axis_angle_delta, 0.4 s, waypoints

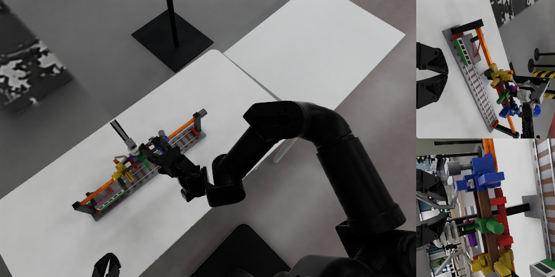R 616 -68 247, 91 5 -42, 4 98 21, 21. L 407 226 270, 66 -48 -57, -59 -81 0, 0. Camera 242 6 1053, 28 -27 -92, -69 -72 0

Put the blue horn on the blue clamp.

right position: -1.5 -0.3 0.9; rotation: 0.08 -0.42 -0.91 0.2; gripper: 2.2
left position: 0.0 0.0 0.0; rotation: 0.23 -0.93 -0.29 0.1
